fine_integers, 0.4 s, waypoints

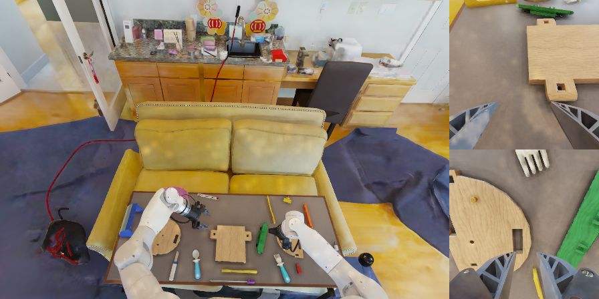R 448 -247 264, 27 -1 -96, 6 100 0, 24. L 497 137 257, 1 -67 -75, -100 -1 0, 65. Camera -59 54 1451, 67 1 -74, 5 -100 3
44766,-24719,26416,799,28682,-68,2376,49683,13659,25731,18054,-17896,6904,6530

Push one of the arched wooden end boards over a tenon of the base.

45420,-24546,22127,807,28771,-39,2329,49675,13639,25746,18065,-17894,6916,6430
